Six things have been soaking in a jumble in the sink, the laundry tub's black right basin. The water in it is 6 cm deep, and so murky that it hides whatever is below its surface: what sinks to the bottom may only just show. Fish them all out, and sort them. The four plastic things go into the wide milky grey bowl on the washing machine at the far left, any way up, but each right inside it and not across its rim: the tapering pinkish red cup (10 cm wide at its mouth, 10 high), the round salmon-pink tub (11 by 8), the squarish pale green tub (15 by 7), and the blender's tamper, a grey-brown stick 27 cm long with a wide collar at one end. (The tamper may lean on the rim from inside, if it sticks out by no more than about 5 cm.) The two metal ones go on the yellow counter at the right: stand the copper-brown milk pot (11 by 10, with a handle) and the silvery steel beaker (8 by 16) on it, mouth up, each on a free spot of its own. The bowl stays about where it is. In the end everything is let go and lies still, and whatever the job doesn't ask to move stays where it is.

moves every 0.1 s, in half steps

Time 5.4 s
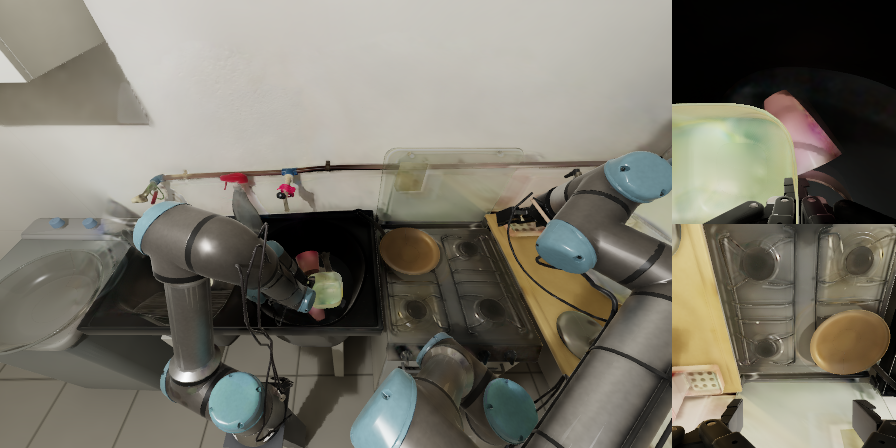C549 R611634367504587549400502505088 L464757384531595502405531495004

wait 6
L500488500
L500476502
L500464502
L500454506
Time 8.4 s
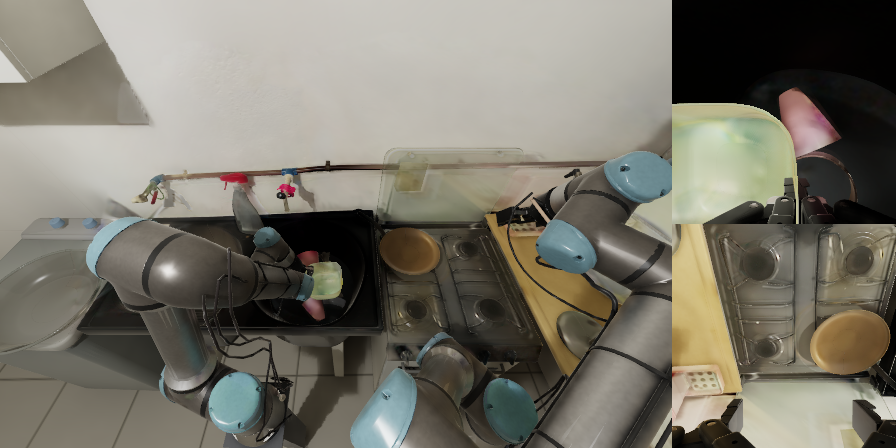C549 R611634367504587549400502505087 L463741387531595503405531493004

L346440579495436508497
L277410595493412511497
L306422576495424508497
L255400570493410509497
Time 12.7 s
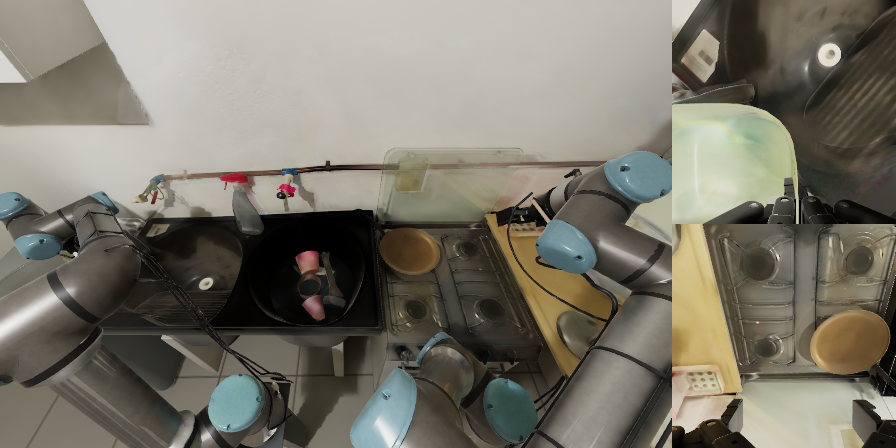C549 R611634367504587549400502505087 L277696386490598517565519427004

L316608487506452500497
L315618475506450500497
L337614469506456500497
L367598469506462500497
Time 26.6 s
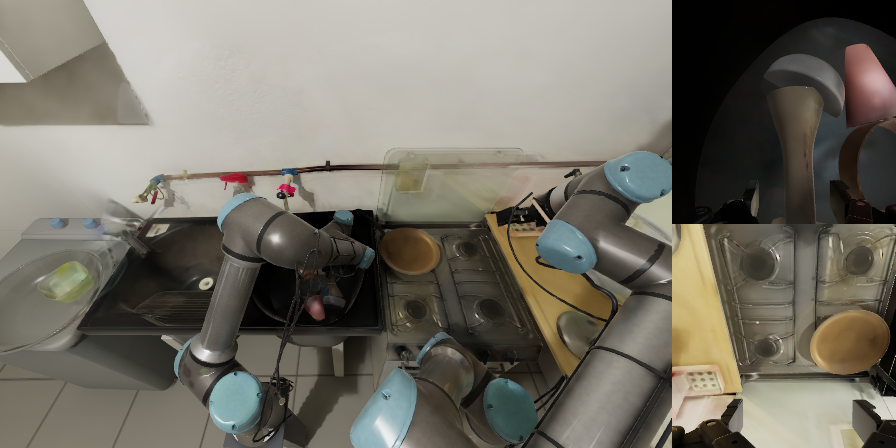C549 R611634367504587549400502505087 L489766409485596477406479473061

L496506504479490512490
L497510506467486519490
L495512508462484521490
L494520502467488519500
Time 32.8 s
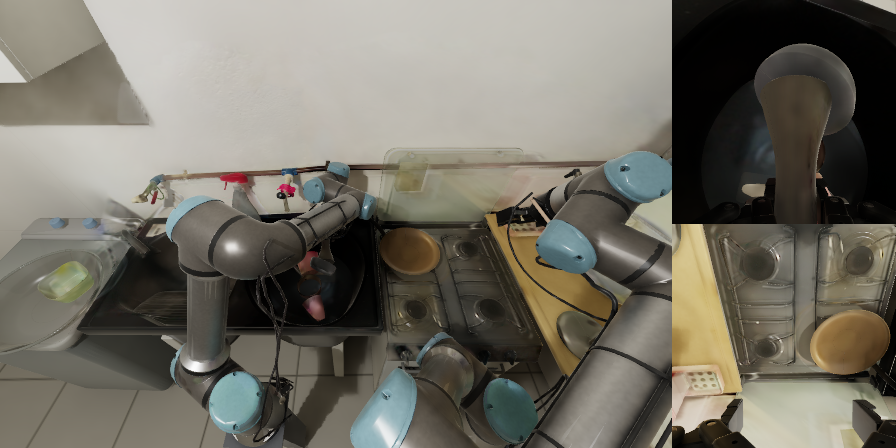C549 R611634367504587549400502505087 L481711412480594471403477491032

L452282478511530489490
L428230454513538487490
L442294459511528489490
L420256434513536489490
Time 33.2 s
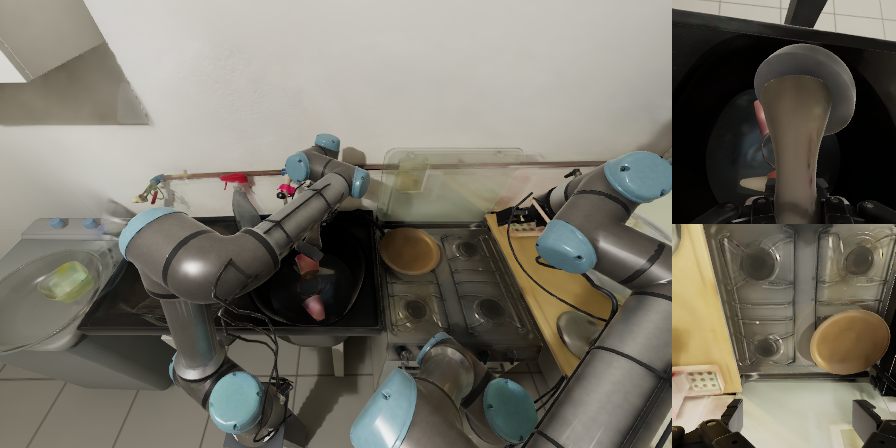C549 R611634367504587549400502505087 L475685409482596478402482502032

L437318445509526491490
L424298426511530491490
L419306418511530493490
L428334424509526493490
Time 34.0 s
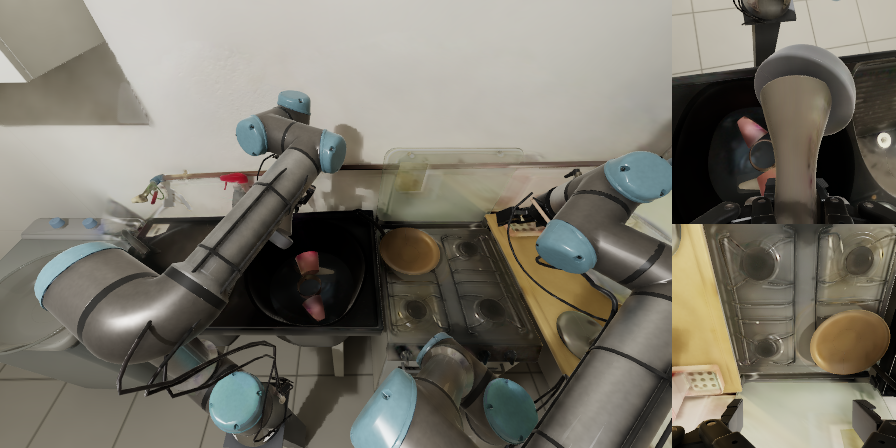C549 R611634367504587549400502505087 L460647394484598489403487521032

L496492494
L498498498
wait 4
L490500503
L455500510
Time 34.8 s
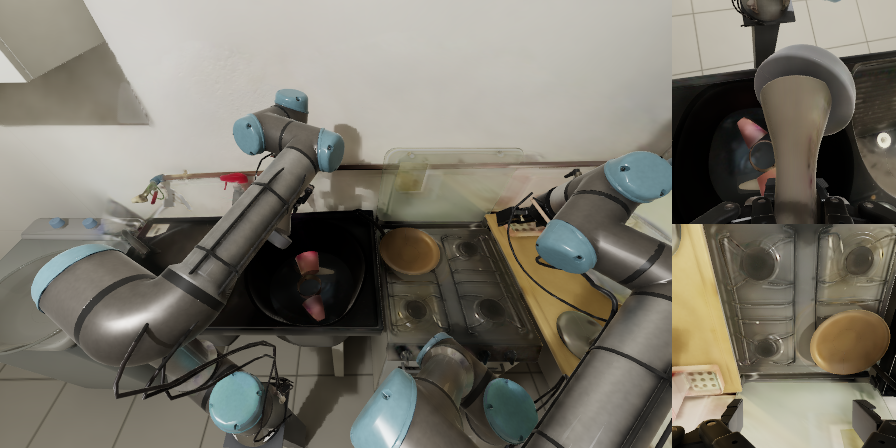C549 R611634367504587549400502505087 L459646394484598489403487521032

L403496516498502498490
L341492521498502496490
L281490518496504494490
L230486506495504492490
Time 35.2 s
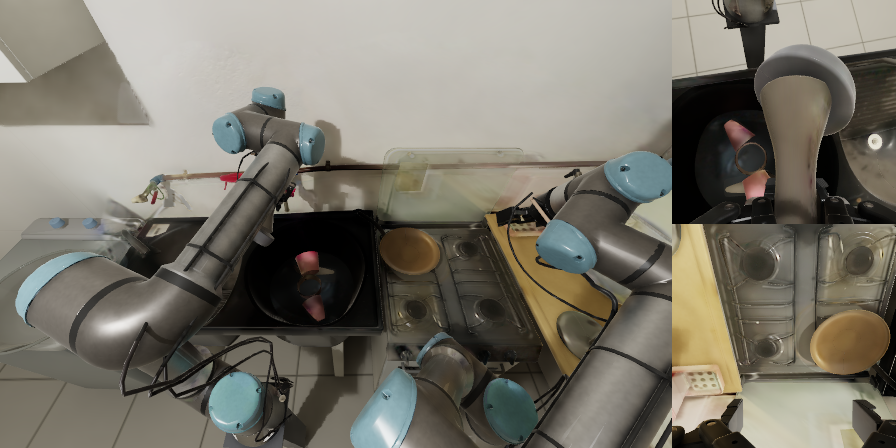C549 R611634367504587549400502505087 L443645396486598487403489522032

L279488500496504494490
L256486480495504492490
L242484459497504492490
L292488461498504494490
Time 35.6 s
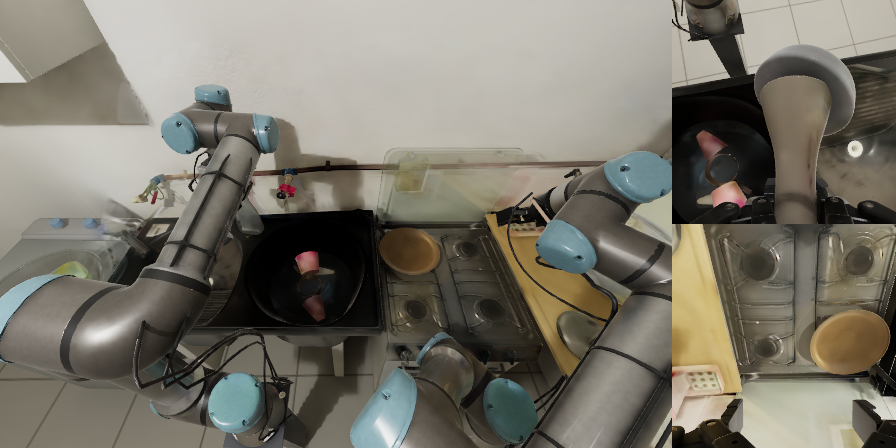C549 R611634367504587549400502505087 L413644395489598486403492524032

L274488440498504494490
L275488424498504494490
L276486410497504492490
L296486408498502494490
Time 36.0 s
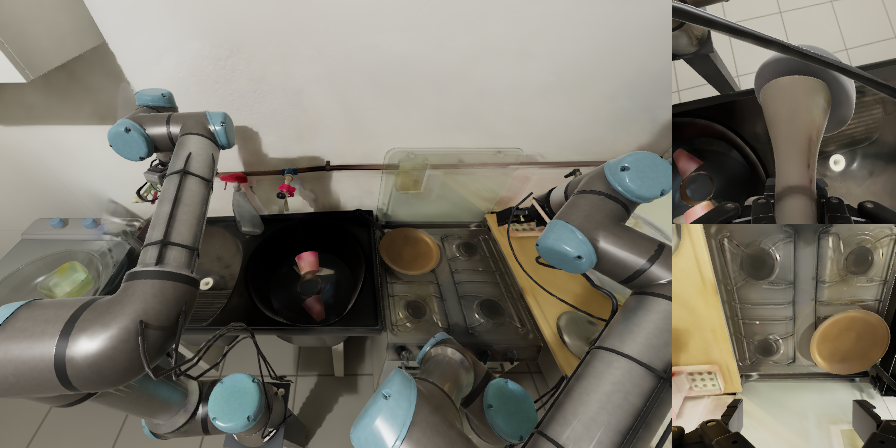C549 R611634367504587549400502505087 L390642388491598485403495526032

L341490421
L395494444
L439498465
L468498483
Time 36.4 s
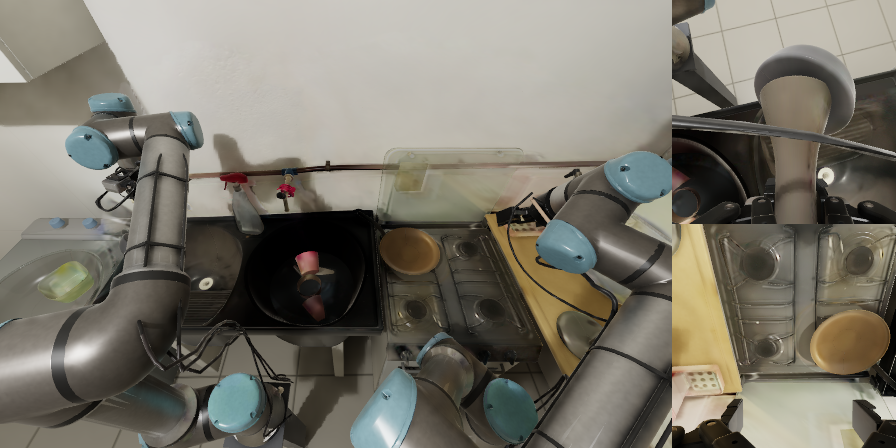C549 R611634367504587549400502505087 L371641379492598484403497526032

L485500491
L494500497
hold
hold
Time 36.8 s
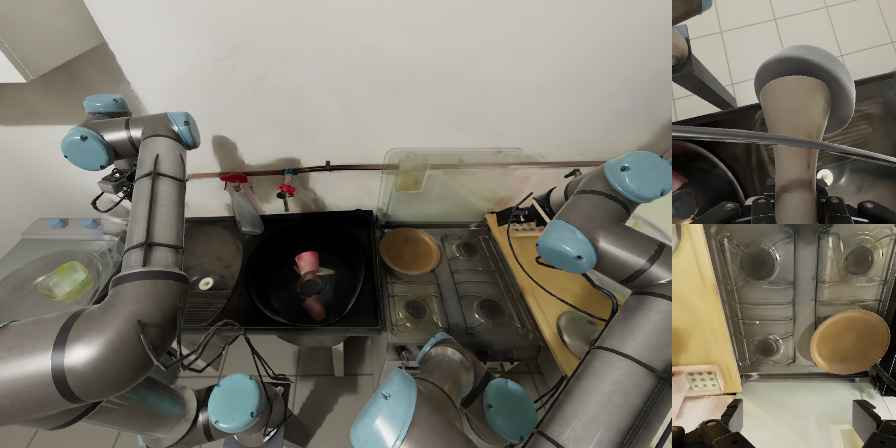C549 R611634367504587549400502505087 L370641378493598484403497526032

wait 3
L491502507500502498490
L458510526502504500490
L408524552504506500490
L344542579506508502490
L271566597508512503490
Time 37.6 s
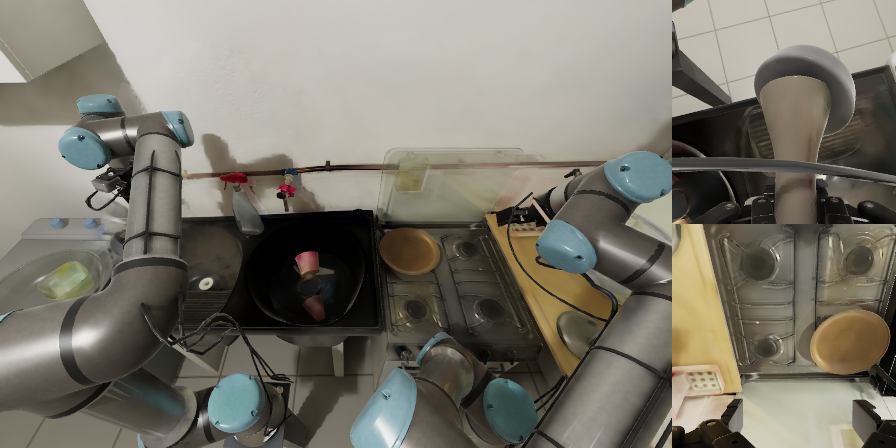C549 R611634367504587549400502505087 L364643382492599485404497528032

L302558580506510503490
L247582575508512505490
L305566550506508505490
L243596541507512507490
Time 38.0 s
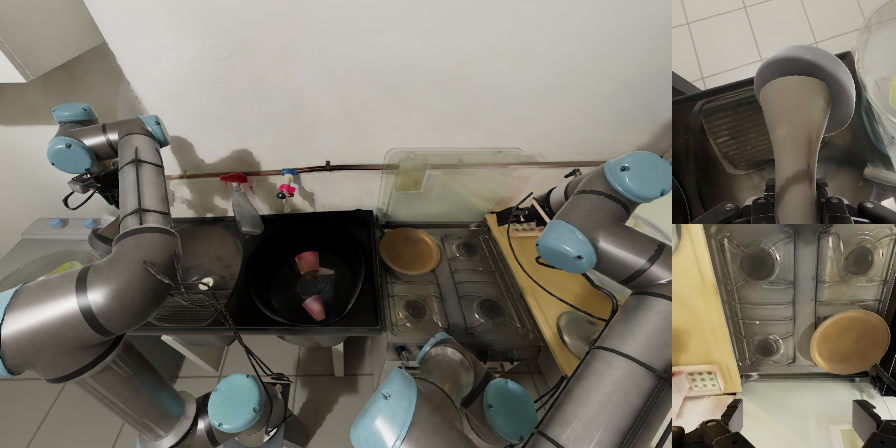C549 R611634367504587549400502505087 L334652393490599489406494532032

L297576525504508506490
L226612508503512508490
L285590500502508506490
L215628471501512510490
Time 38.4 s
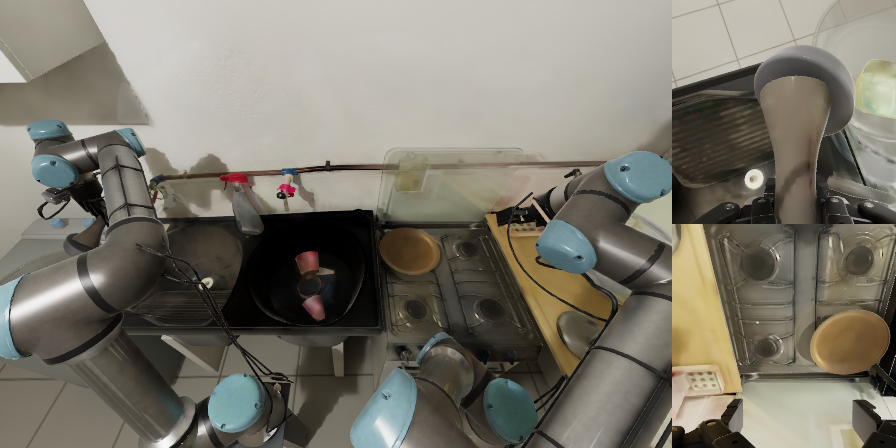C549 R611634367504587549400502505087 L306663395487599491407491536032

L279602470501508508490
L218640435499510510490
L283610442499508508490
L233646401499510510490
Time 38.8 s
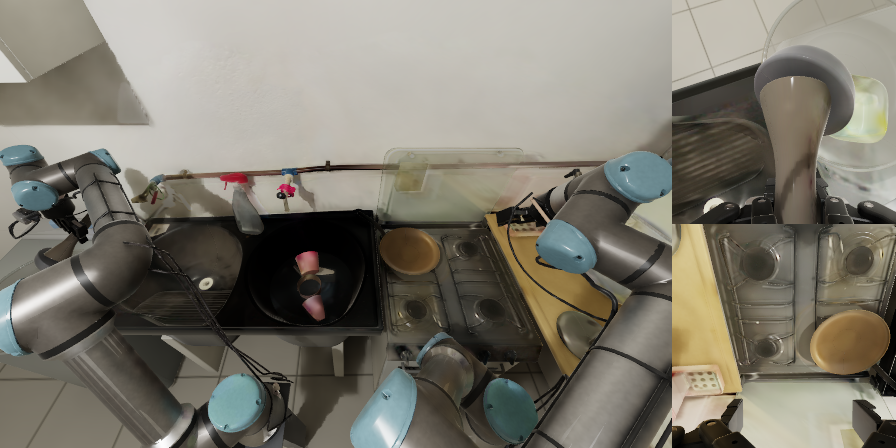C549 R611634367504587549400502505087 L276677390483598491409488540032

L297614418499508508490
L259644379497510510490
L319612402497506508490
L297636368495508508490
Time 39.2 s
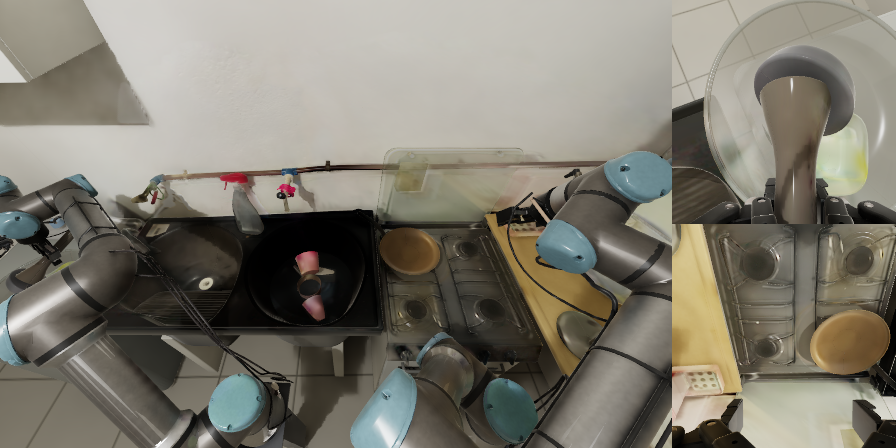C549 R611634367504587549400502505087 L249692378479597491411485543032

L349604396497506506490
L339616375495506506490
L351614372495506506490
L374600386497504506490
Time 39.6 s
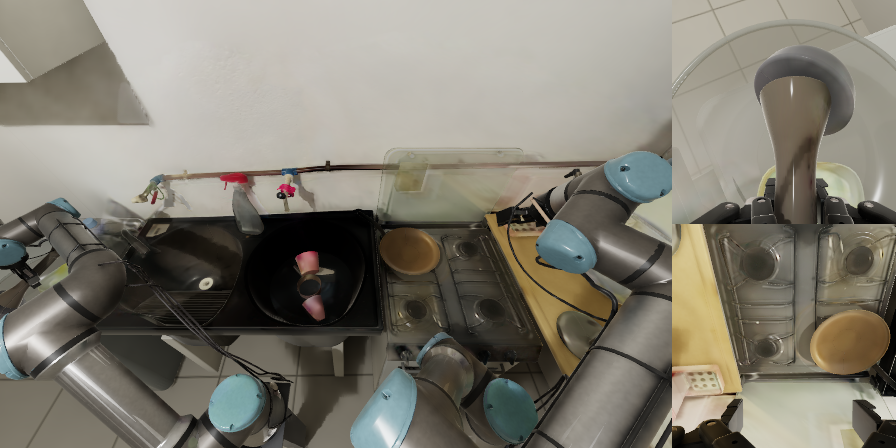C549 R611634367504587549400502505087 L230706364476597490413483546032

L411574415496504504490
L445546446
L471524470
L487512485
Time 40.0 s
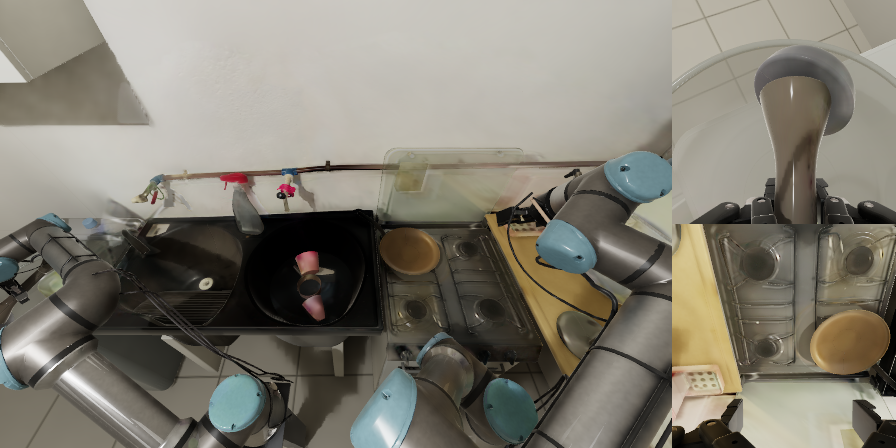C549 R611634367504587549400502505087 L222713356475596489413483547032

L493506493
L496504496
hold
hold
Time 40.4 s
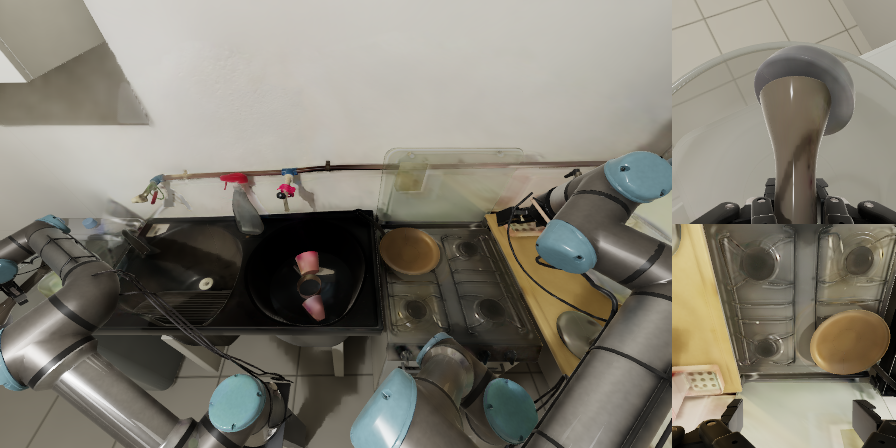C549 R611634367504587549400502505087 L221713355474596489414482547032

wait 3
L500510502498500502490
L498522504496500504490
L498534504492500505490
L498538506492502505490
L500544504492502503490
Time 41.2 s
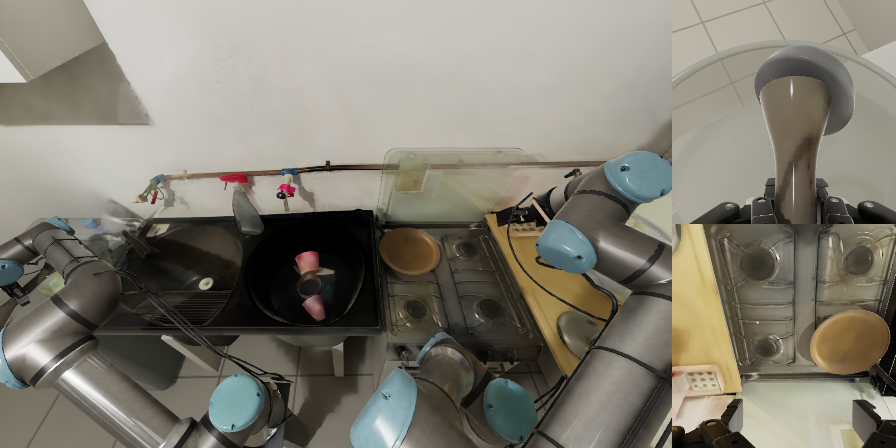C549 R611634367504587549400502505087 L221716355473595487414482548032

L500546504
L502548502
L502542502
L502540502
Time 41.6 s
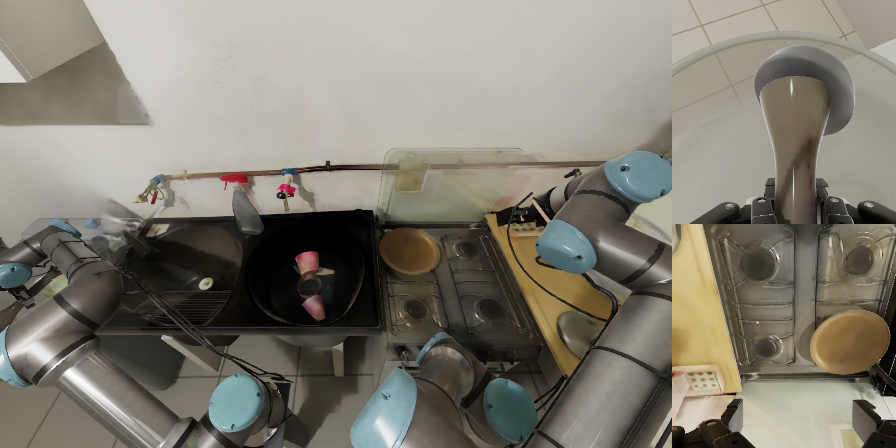C549 R611634367504587549400502505087 L220721355472595485414482548032

L502536502
L502530502
L502526502
L502520502
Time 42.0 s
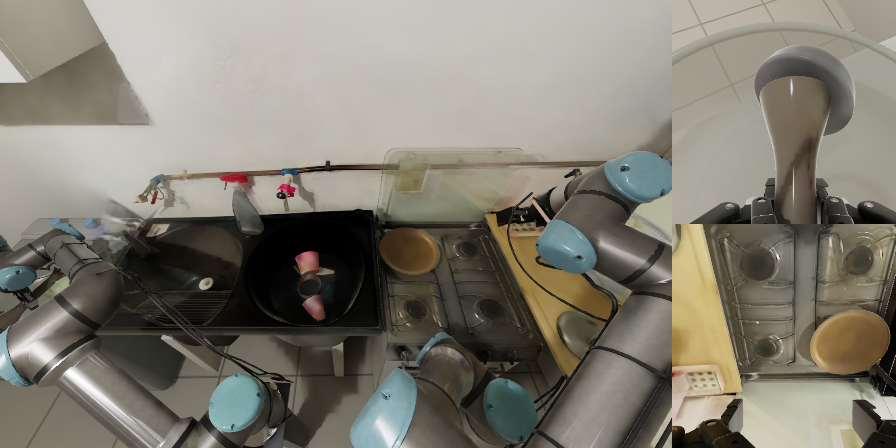C549 R611634367504587549400502505087 L220725355472595485414482549032

L502514502
L502510502500500500526
L502506500500500500526
L502504500500500500526
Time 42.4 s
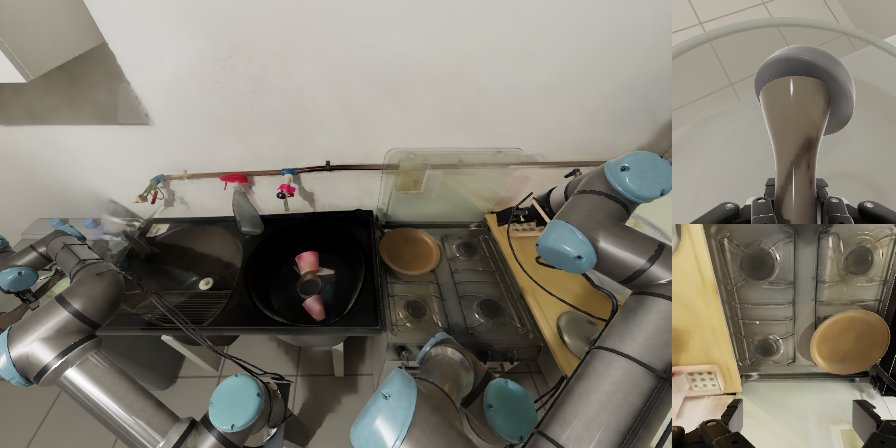C549 R611634367504587549400502505087 L220726355472595485414482549034

L502502500500500500526
L502500500500500500522
L500498500500500500506
hold
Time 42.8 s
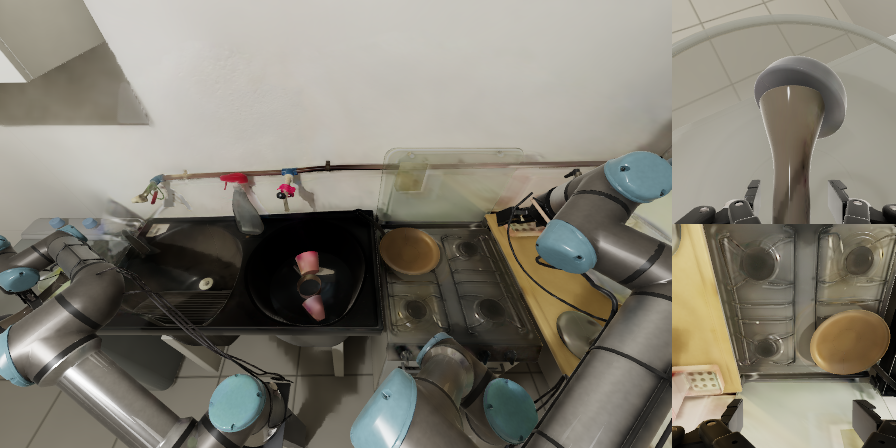C549 R611634367504587549400502505087 L221727355472595485414482549058

L498496500
L500496500
L500496500
L500496500
L500496500
hold
L502486502
L506476503
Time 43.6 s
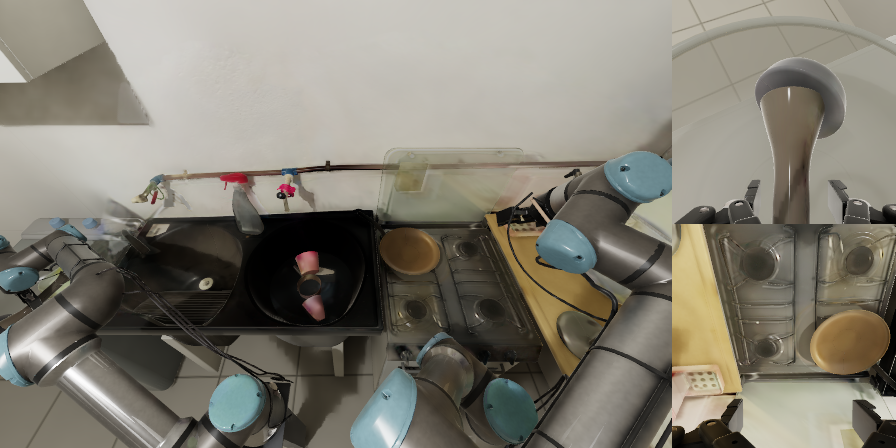C549 R611634367504587549400502505087 L221726355472595485414482549058

L508466505
L513460507
L513458507
L511468507
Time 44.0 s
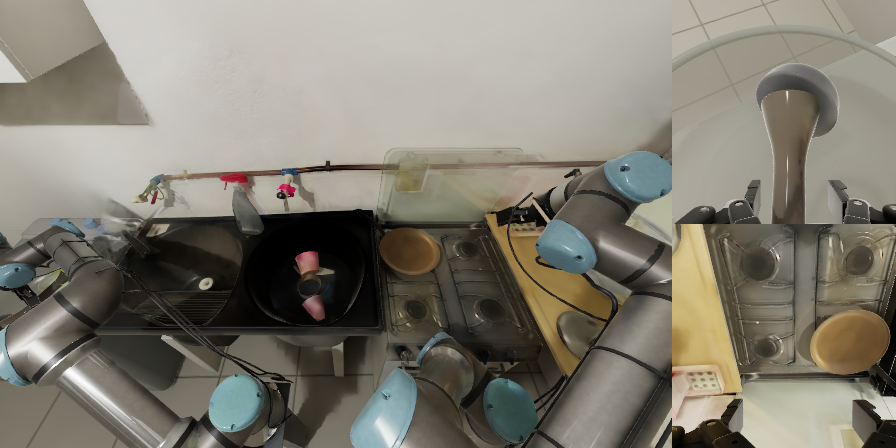C549 R611634367504587549400502505087 L222722356472595485414482549058

L508468503500500500530
L506466502500500500530
L504460502500500500530
L502456502500500500530
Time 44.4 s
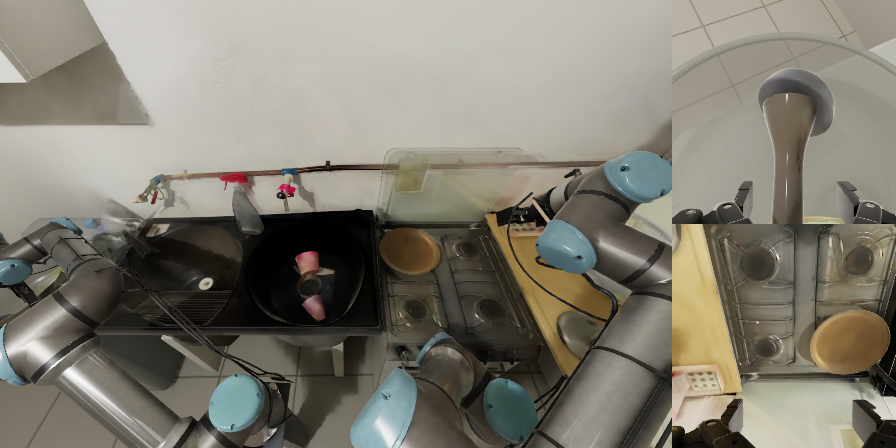C549 R611634367504587549400502505087 L223717356472595485414482549077

L500452502500500500518
L500464502
L500476500
L500486500
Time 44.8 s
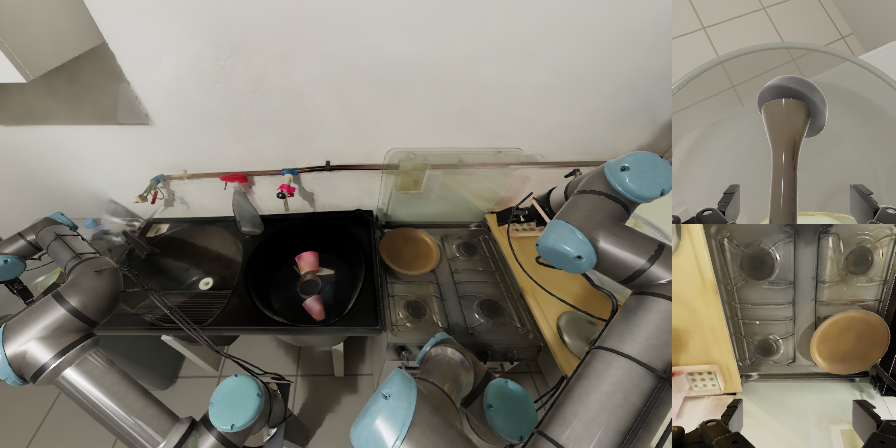C549 R611634367504587549400502505087 L223713356472595485414482549088

L500494500
hold
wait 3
R498504506
R490514525498496502500
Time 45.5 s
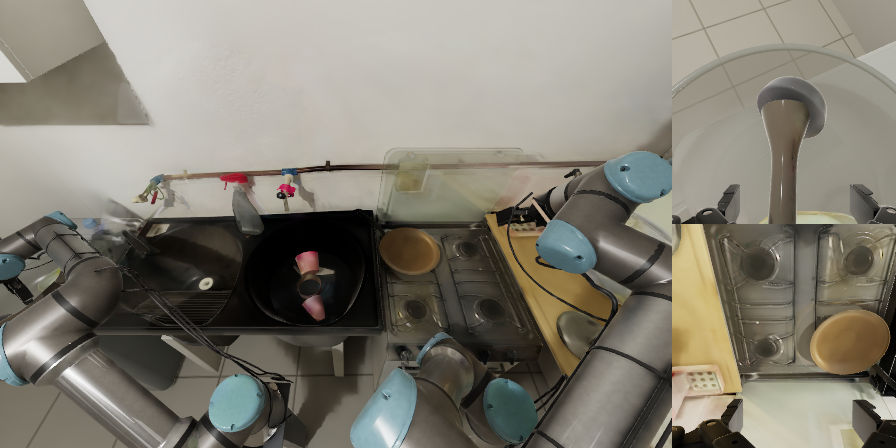C549 R611634367504587549400502504087 L223712356472595485414482549088

R476530554495490506500
R455556590491482509500
R426584626487476511500
R386614656483470513500
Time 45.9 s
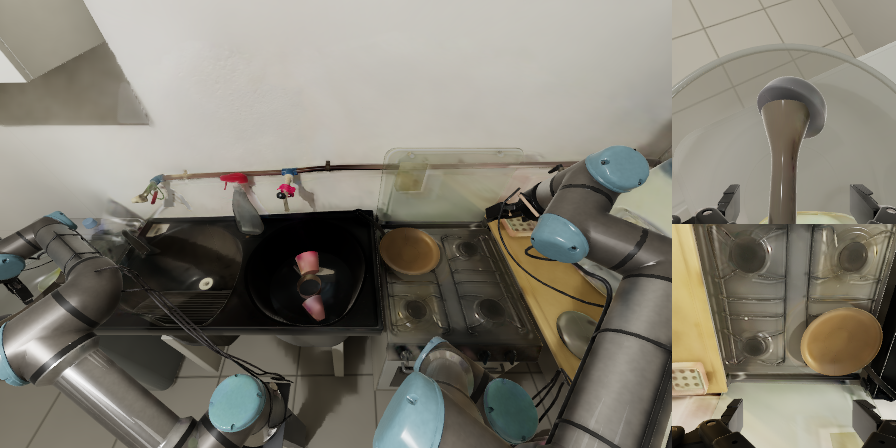C549 R606639376498589546400499498087 L223712356472595485414482549088

R338646674479466514500
R359622638483472509500
R317646637481470508500
R357610594486478505500
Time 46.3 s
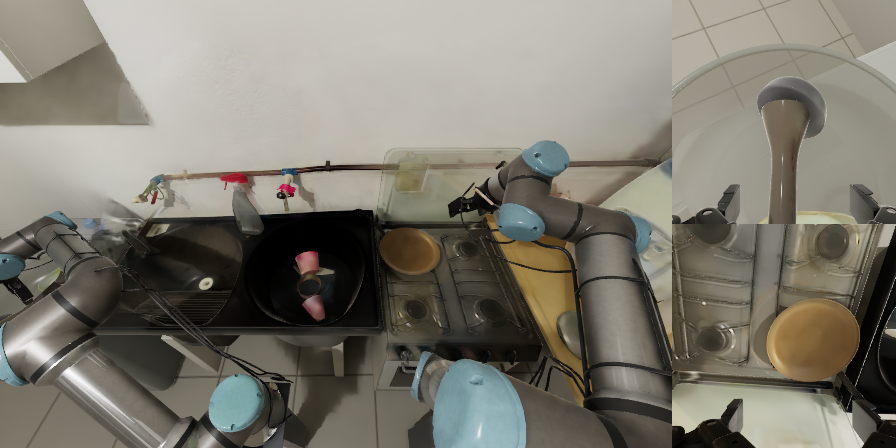C549 R589655395488592538401493486087 L223712356472595485414482549088

R311640596484474503500
R262670586482470503500
R299642565484476501500
R259670548482474499500
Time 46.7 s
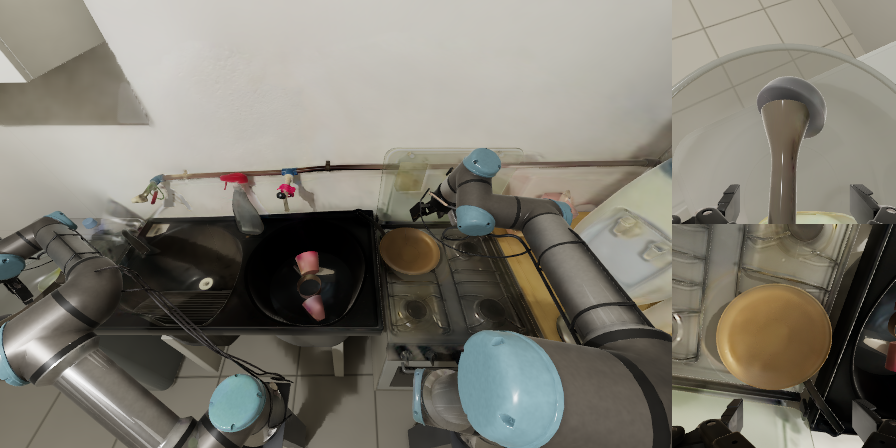C549 R565672405483594530404490476087 L223712357472595485414482549088

R320628527488480499500
R288648511488478499500
R270662491488476497500
R312632487490482497500
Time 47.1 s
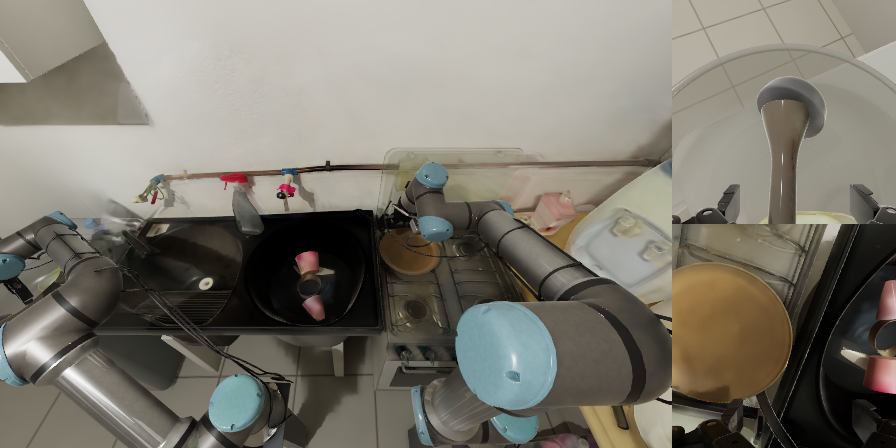C549 R540689408481595524406489467087 L223712357472595485414482549088

R309638470490482497500
R332624462490484497500
R363602463492486497500
R403574472494490497500
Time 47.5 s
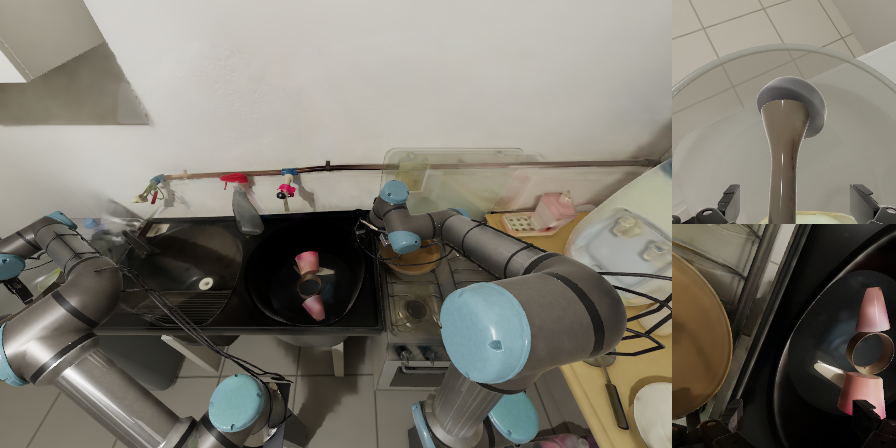C549 R520704404481596518408489461087 L223712357472595485414482549088

R440546481496494498500
R469524490
R486512497
R494504498
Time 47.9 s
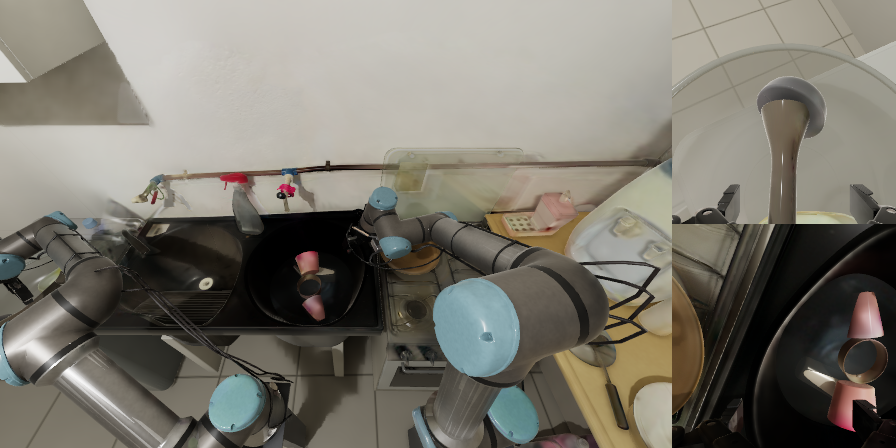C549 R514708402481597516409489460087 L223712357472595485414482549088

R496502500
hold
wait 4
R488506503500498498500
R452526506495492492500
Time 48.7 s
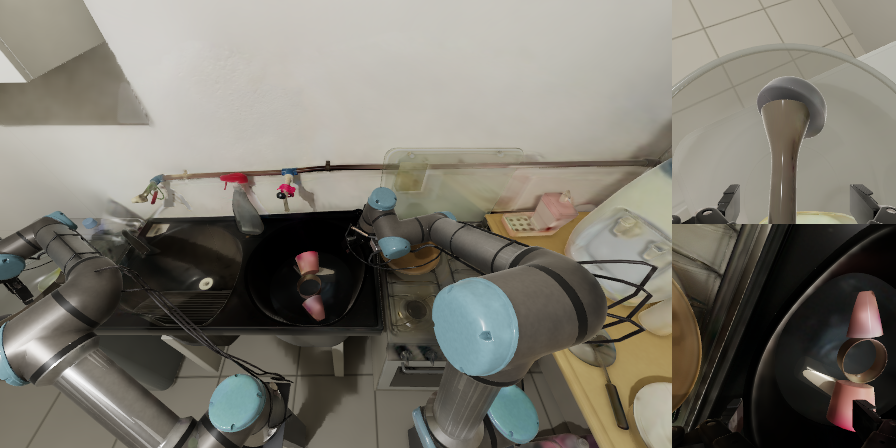C549 R513709402481597516409489459087 L223712356472595485414482549088

R398560506491482485500
R335600499484470477500
R278640482481460469500
R312622479486466473500
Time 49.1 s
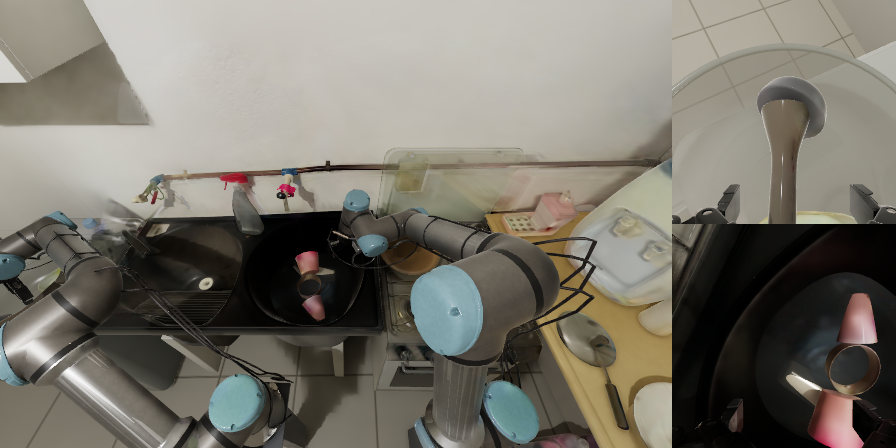C549 R497718403488599510413494451087 L223712356472595485414482549088

R284648458485462469500
R274666432487460467500
R318636439490468473500
R315648419492466471500
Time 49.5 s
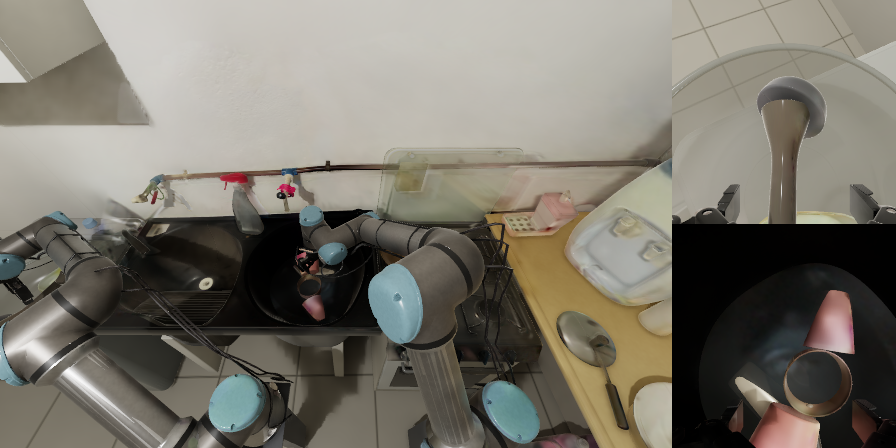C549 R472736397499600503422501438087 L223712356472595485414482549088

R334642413494468472500
R363622421494474476500
R405588440497480484500
R443556461497488490500
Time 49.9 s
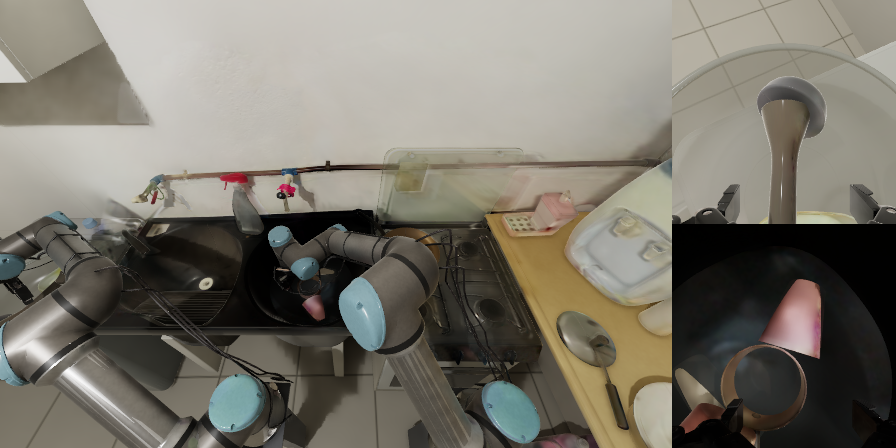C549 R456749389508600502429507430087 L223712356472595485414482549088

R470530476500494494500
R487516487
R494508495
R498504496
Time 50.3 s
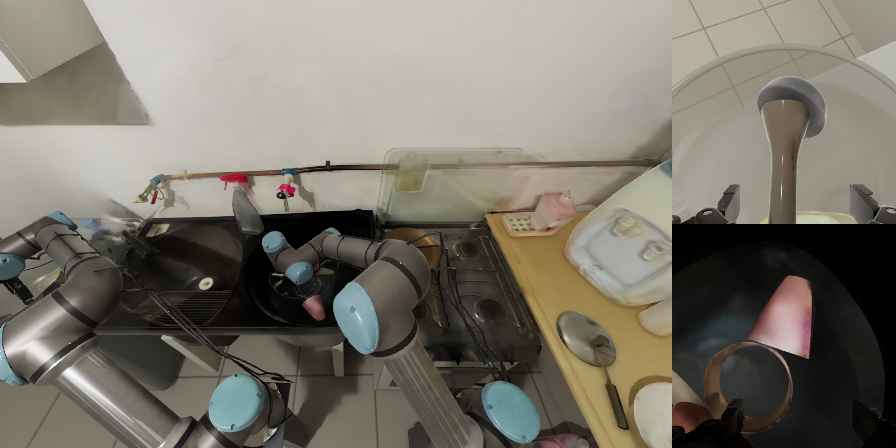C549 R452753386510599502431508428087 L223712356472595485414482549088

hold
hold
hold
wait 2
R502512504500500500460
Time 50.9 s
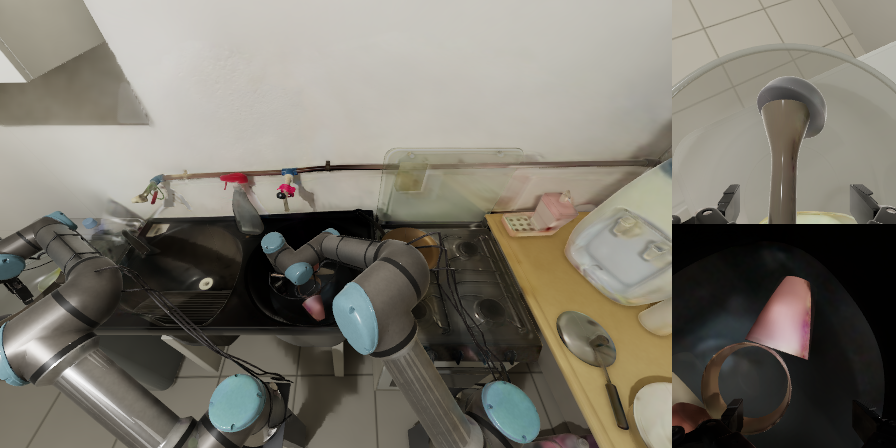C549 R452753386511599502431509428087 L223712356472595485414482549088

R502522506500502500460
R503528508500502500460
R503536510
R503540512500504498467
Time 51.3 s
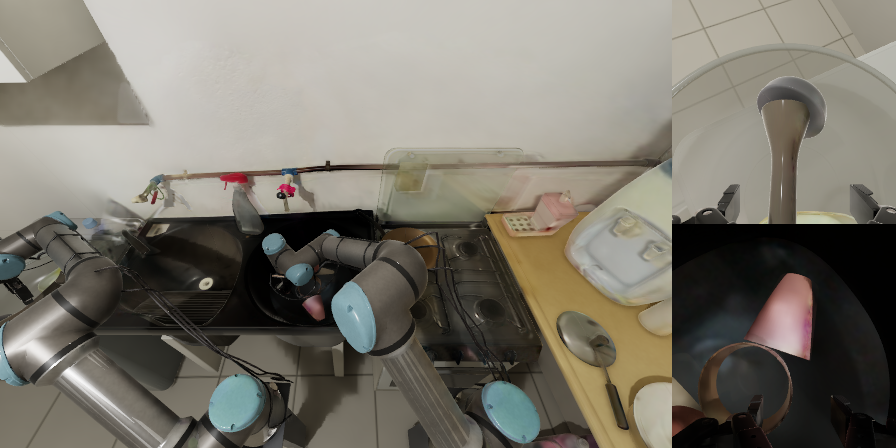C549 R452756387511599501431509429053 L223712356472595485414482549088

R503536510500502498482
R503540510500502498493
R504542506500502500493
R504544506
